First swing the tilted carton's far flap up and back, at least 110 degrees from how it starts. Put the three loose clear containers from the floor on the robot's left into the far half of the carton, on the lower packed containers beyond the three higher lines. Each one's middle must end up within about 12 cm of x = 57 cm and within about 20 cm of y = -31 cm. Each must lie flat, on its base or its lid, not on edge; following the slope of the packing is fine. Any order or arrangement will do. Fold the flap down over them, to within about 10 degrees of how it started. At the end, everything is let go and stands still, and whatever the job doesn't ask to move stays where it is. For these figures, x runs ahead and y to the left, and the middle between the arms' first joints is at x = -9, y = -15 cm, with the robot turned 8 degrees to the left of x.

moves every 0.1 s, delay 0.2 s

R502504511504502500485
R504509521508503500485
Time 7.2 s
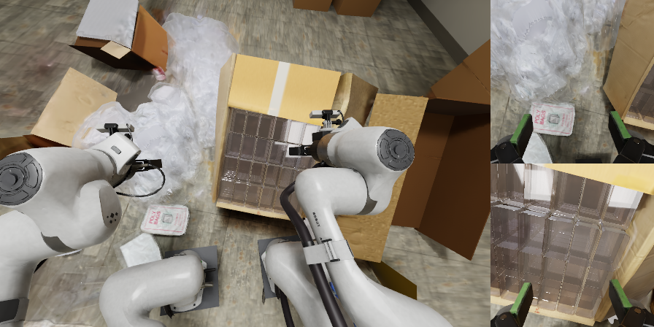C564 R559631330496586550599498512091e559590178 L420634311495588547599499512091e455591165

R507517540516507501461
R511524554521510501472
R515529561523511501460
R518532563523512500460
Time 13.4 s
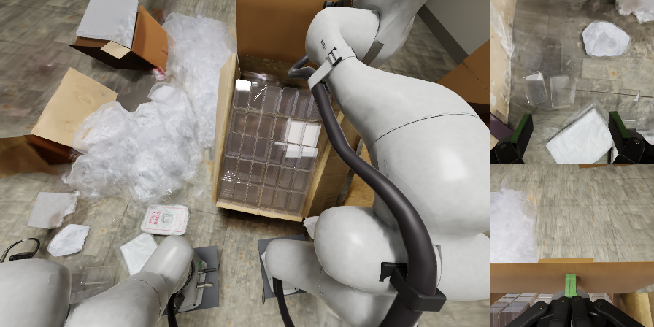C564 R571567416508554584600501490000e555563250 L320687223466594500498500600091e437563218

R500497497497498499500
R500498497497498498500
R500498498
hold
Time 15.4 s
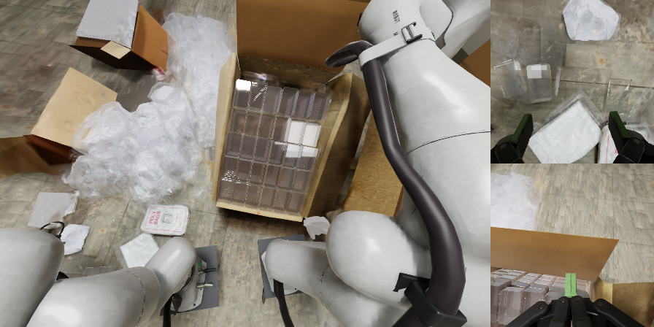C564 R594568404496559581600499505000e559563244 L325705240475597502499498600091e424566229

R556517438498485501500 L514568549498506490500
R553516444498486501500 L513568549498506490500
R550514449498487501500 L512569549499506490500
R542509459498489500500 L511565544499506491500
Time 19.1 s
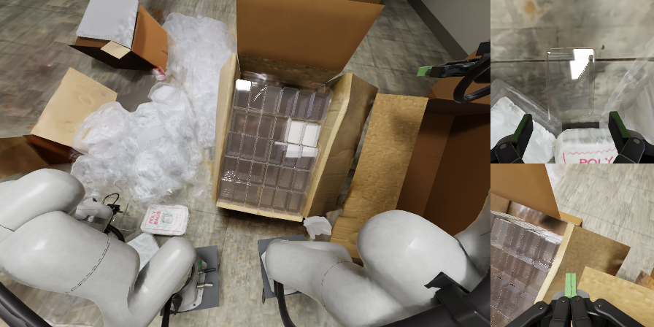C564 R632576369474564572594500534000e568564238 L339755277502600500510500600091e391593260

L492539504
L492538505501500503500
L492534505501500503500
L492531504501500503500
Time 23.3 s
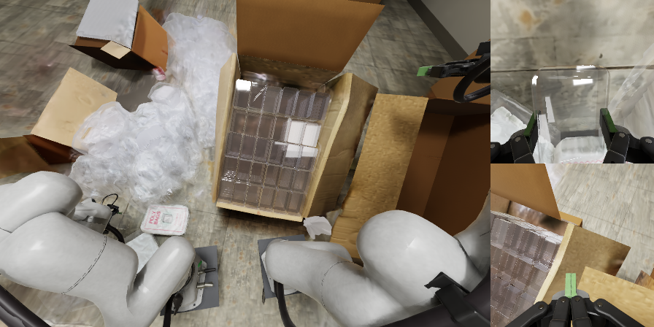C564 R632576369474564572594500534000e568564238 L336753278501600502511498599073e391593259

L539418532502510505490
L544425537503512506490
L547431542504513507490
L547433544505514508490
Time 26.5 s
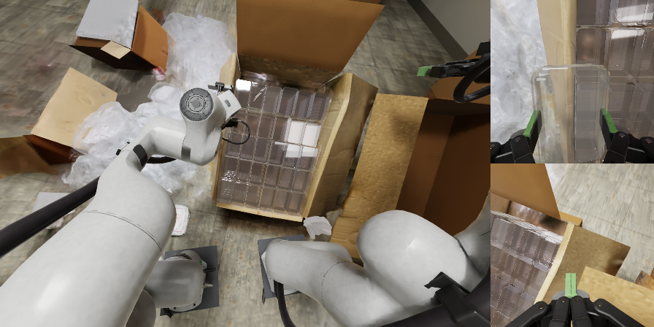C564 R632576369474564572594500534000e568564238 L485639363506584554599501487073e452563217

L598496518502499496490
L597496517501497496490
L596496517500496496490
L597496518500496496490
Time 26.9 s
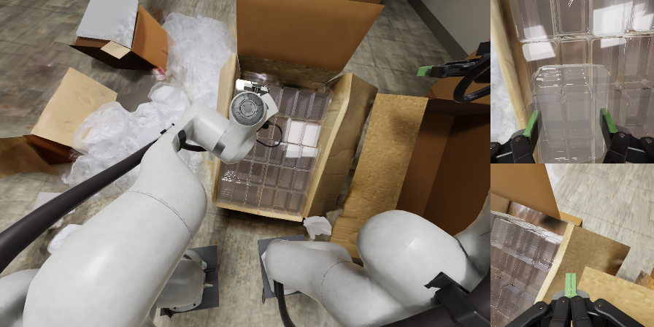C564 R632576369474564572594500534000e568564238 L512639363507583556598503482073e455563225

L598496519500496495490
L600497519500496494490
L599501521500496493490
L597505522499496493490
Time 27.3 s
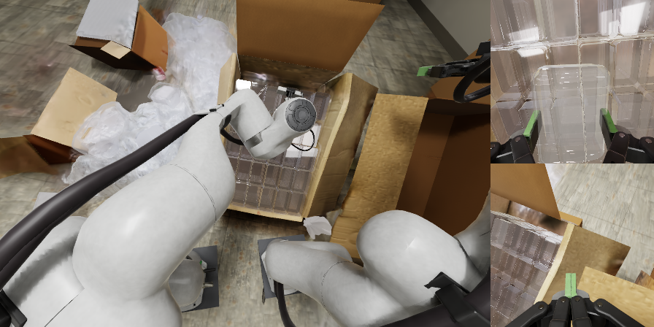C564 R632576369474564572594500534000e568564238 L538639361505582556598506482073e458565238

L577518531499496493490
L559529539499496494490
L538532542499496494490
L525530541500495495490
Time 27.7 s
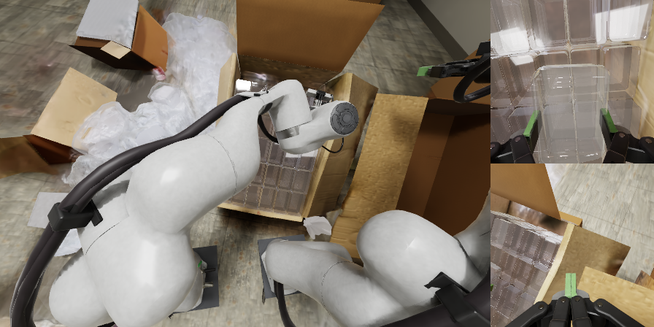C564 R632576369474564572594500534000e568564238 L561640362507582556598505482073e462570255

L518519533501495495490
L515509524502495496490
L513502518502496496490
L511499515503496496490
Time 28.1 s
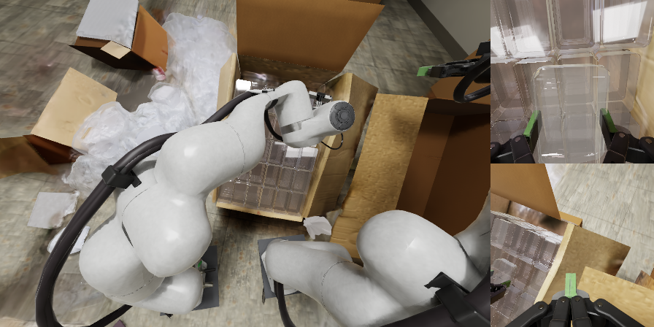C564 R632576369474564572594500534000e568564238 L567649368508584554598503482073e465576265

L509499515503496497490
L508500515503496497490
L507502512502496497490
L506504509501497498490
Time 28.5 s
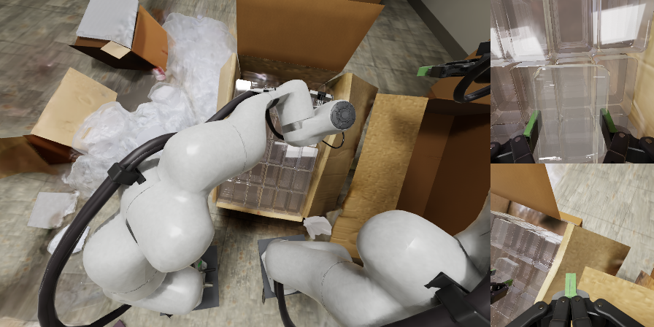C564 R632576369474564572594500534000e568564238 L568648370508583555598502483073e466577267

L504503505
L502501502
hold
L498498499
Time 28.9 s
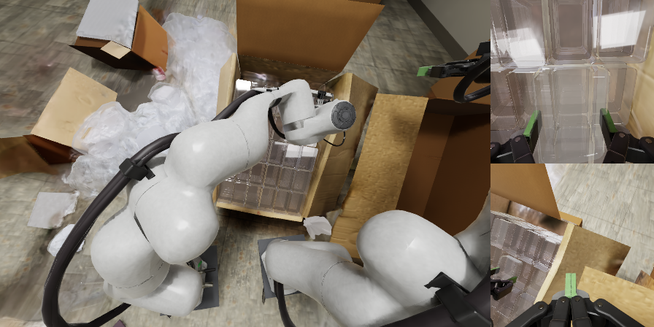C564 R632576369474565572594499534000e568564238 L570649373508582557599500485073e468579269

L497498499
L497498498
L497499498
L498499498
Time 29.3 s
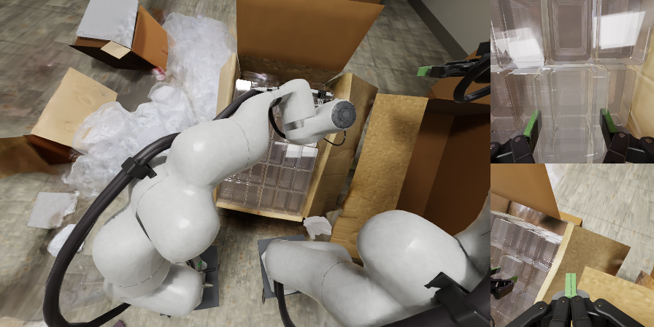C564 R632576369474565572594499534000e568564238 L570649373508582557599500486073e468579269

L498499498
L498499498
L498499498
L498499498
L498500498
L498501498
L498512498
L499522498
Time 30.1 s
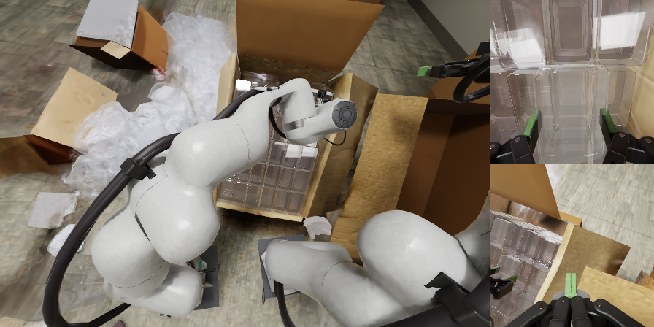C564 R632576369474565572594499534000e568564238 L570648373508582557599500486073e468579269

L499529500
L502531503
L506529509500501497490
L509528513500501496490
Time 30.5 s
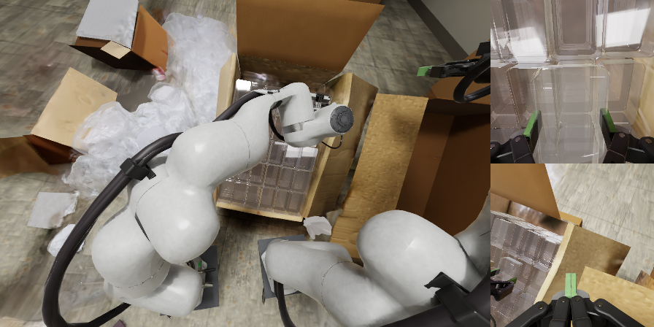C564 R632576369474565572594499534000e568564238 L568653372506582557599503486073e468579269

L510524515500501496490
L511522515500501496490
L512515512500501496490
L513508510500501496490
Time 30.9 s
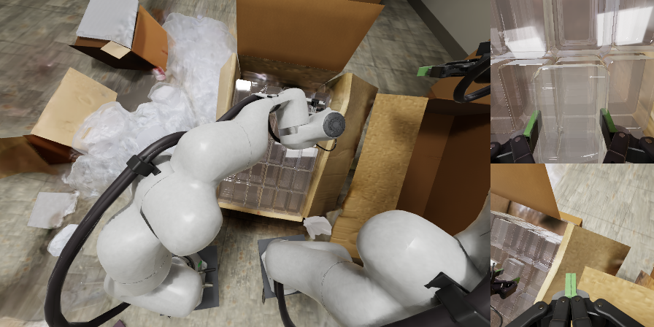C564 R632576369474565572594499534000e568564238 L567660374505582557599503486073e468581271

L513503508500501496490
L513501508500501496490
L512501508500501496490
L512502507500500496490
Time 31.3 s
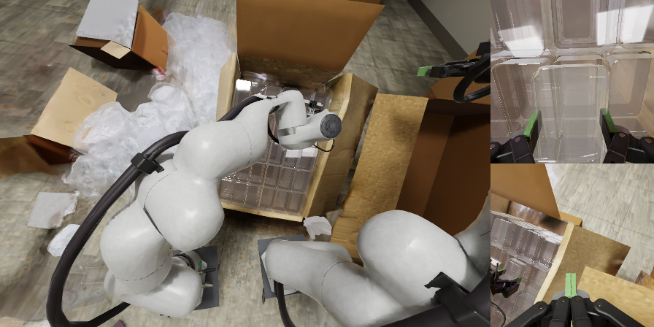C564 R632576369474565572594499534000e568564238 L567663375506582556599503486073e469582273

L510503507
L507503505
L504502503
L502500502
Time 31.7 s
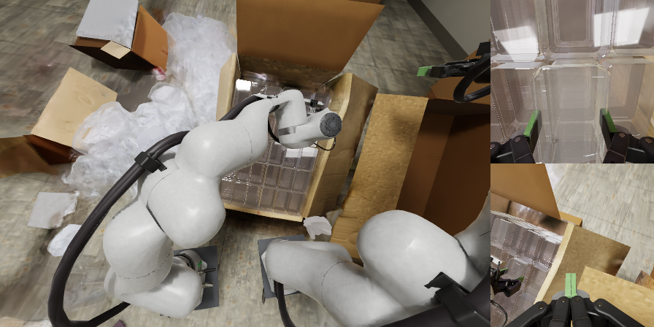C564 R632576369474565572594499534000e568564238 L569663376508582556599500486073e469583274

hold
hold
hold
hold
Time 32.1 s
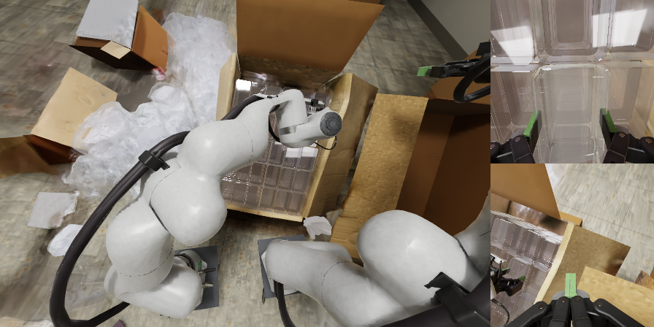C564 R632576369474565572594499534000e568564238 L570663377509582556599499486073e470584274

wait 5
L499501499500500501518
L499501499500500501518
L499501499500500501518
L499500499500500500511
L500498499
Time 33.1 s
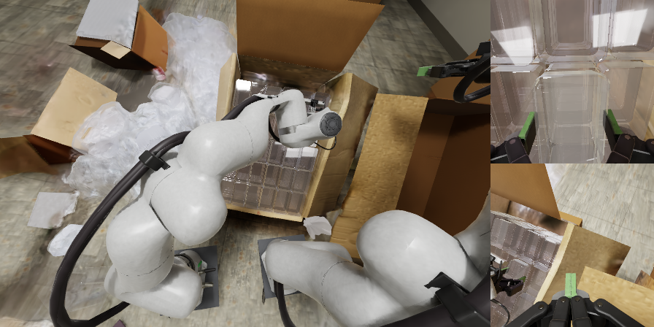C564 R632576369474565572594499534000e568564238 L570663377508582556599500486085e470584275

L500497498
L500497498
L500497499
L500497499
L499497499
L499497499
L499498499
L498488491
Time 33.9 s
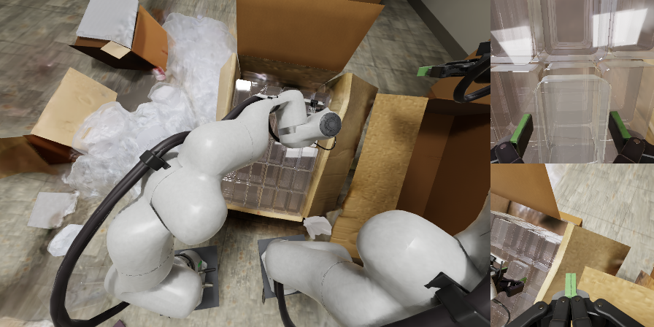C564 R632576369474565572594499534000e568564238 L570664377509582556599500486091e470584275

L496478483
L493459469
L488445455
L465443453498500502500
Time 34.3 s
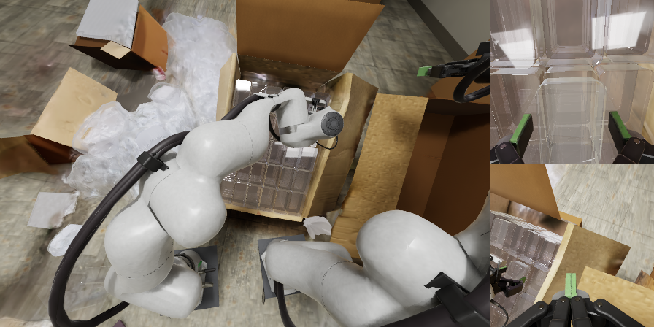C564 R632576369474565572594499534000e568564238 L571659376510581558599499485091e469582272

L442447457498501504500
L416467472498501505500
L401485486498501505500
L396499495498501504500
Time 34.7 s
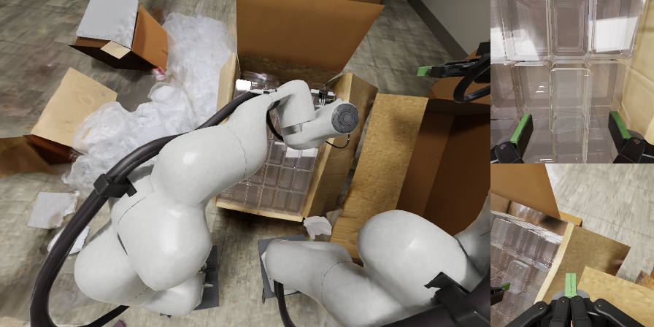C564 R632576369474565572594499534000e568564238 L566641366511581558599496486091e465573259

L396506498499501503500
L399506499499502503500
L402504498500502502500
L405502498500502502500
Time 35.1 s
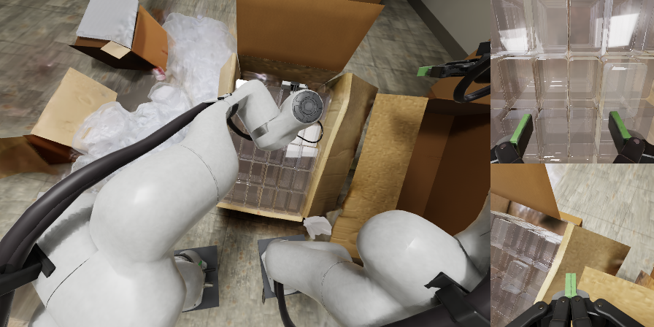C564 R632576369474565572594499534000e568564238 L538637367509582557599498487091e457565242

L407501498500503502500
L409502496500502501500
L410503495499502501500
L412507490499500500500
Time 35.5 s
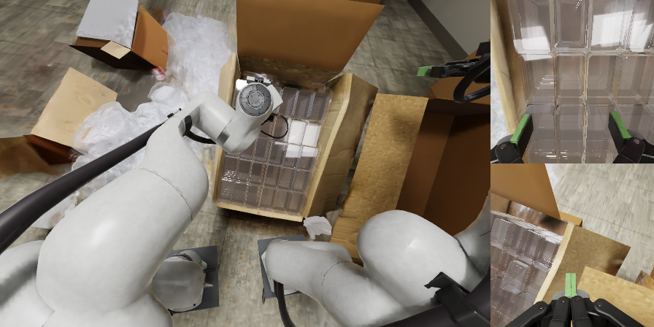C564 R632576369474565572594499534000e568564238 L509637369508582557599499488091e454563230

L415510486498498500500
L418514479497496499500
L421517474497494499500
L422520468496492498500
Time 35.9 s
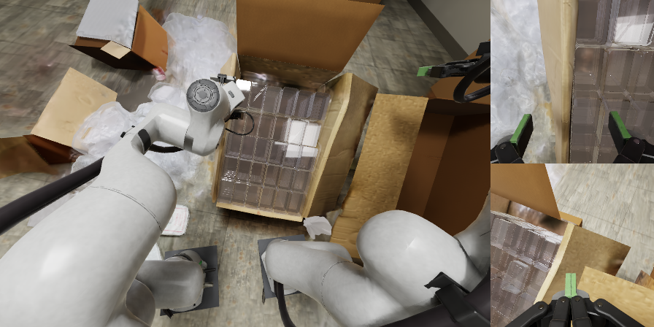C564 R632576369474565572594499534000e568564238 L481637369505582556600499493091e450563221

L423523464496490498500
L424525459495488498500
L426527455495486498500
L428528453494484497500
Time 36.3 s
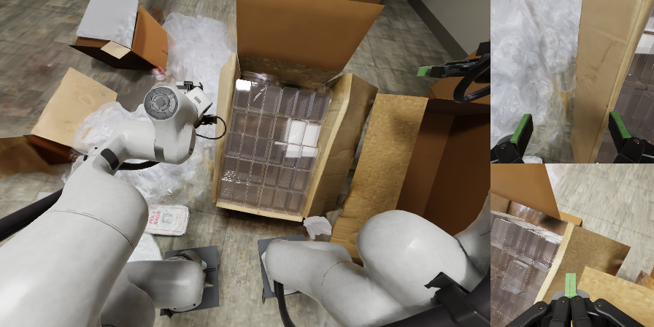C564 R632576369474565572594499534000e568564238 L455642362500584554600496506091e448564214

L429529451494483497500
L429529450493482496500
L430529450493481496500
L430529450492481496500
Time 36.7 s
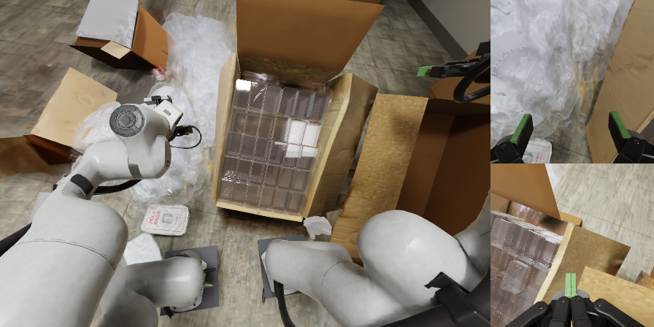C564 R632576369474565572594499534000e568564238 L432649350493586550597494524091e448565206

L430529451492481496500
L430529452492480497500
L429529453492480497500
L430530452492480497500
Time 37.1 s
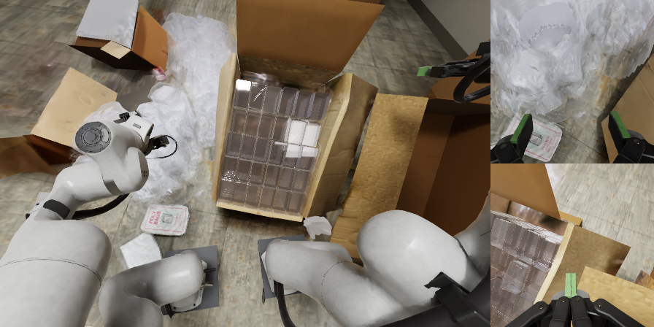C564 R632576369474565572594499534000e568564238 L409657337487590543590492544091e451566203

L431531451492481496500
L433534450492481496500
L434537449491481496500
L437539448492482496500
